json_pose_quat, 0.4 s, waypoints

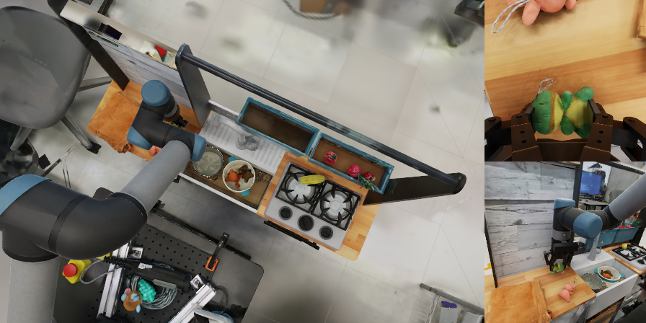R 702 211 149, 0 0 -100, 17 99 0, 47. Camera 532 -157 1312, 13 7 -99, 47 -88 0
{"arm": {"position": [0.702, 0.211, 0.149], "rotation": [0.001, -0.085, -0.996, 0.000], "gripper": 0.047}}

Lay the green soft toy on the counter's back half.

{"arm": {"position": [0.701, 0.211, 0.143], "rotation": [0.003, -0.086, -0.996, 0.001], "gripper": 0.007}}
